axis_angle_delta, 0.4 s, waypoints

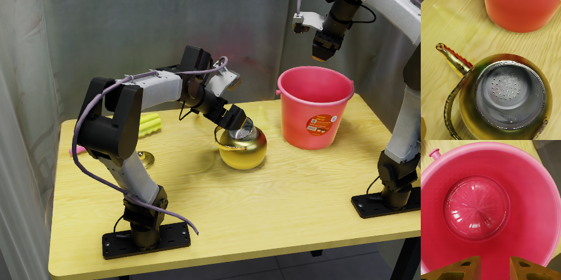R 301 -193 280, 35 14 -93, 82 -52 23, 17. L 242 66 167, 34 -66 -67, -87 -48 3, 93. Camera -731 306 852, 78 -16 -61, -20 -98 0

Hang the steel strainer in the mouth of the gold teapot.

right position: 0.0 0.0 0.0; rotation: 0.73 -0.21 0.64 0.1; gripper: 1.8
left position: -1.0 -0.3 -2.2; rotation: 0.25 0.70 -0.67 4.0; gripper: 9.4
